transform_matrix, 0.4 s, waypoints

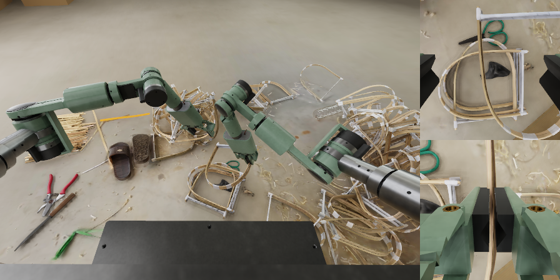R 586 -166 221, 10 -38 -92, -40 -86 32, 4. L 663 26 302, 19 -41 -89, -39 -86 32, 74. Base. Camera 106 -1 899, 66 0 -75, 0 -100 0
right matrix: 0.912 -0.398 0.099 0.586 -0.334 -0.861 -0.383 -0.166 0.238 0.316 -0.919 0.221; gripper: 0.004
left matrix: 0.903 -0.386 0.188 0.663 -0.284 -0.865 -0.414 0.026 0.322 0.321 -0.891 0.302; gripper: 0.074
base: 0.000 0.000 0.000

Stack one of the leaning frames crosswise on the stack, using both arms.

right matrix: 0.912 -0.399 0.099 0.587 -0.335 -0.861 -0.383 -0.166 0.238 0.316 -0.918 0.221; gripper: 0.000
left matrix: 0.907 -0.374 0.193 0.664 -0.274 -0.874 -0.401 0.027 0.319 0.311 -0.895 0.292; gripper: 0.035
